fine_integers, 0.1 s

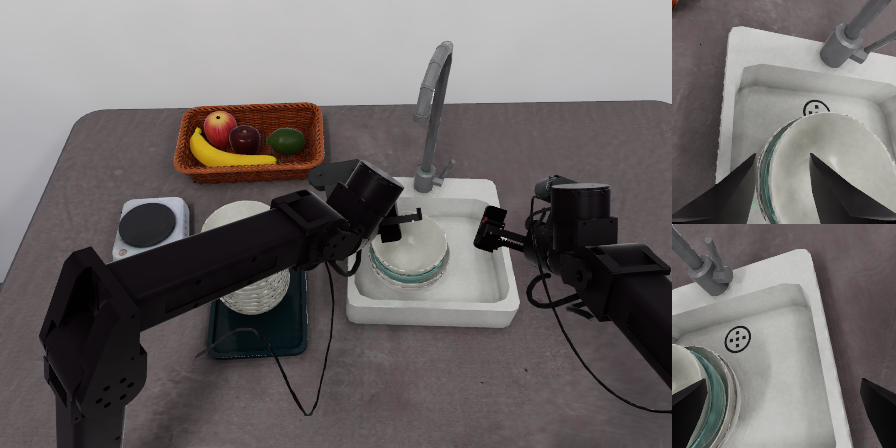R 351 -273 159, 73 10 -68, -16 -94 -31, 91. L 390 -62 156, 67 -28 -69, -9 -95 29, 32. Camera -116 4 781, 63 -2 -78, -3 -100 -1
35082,-27319,15866,-26594,3985,-11320,9123,38982,-6183,15620,26354,361,10342,3152

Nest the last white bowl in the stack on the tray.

35081,-27319,15865,-26594,3986,-11320,9160,39106,-6576,13577,26327,392,10378,3081
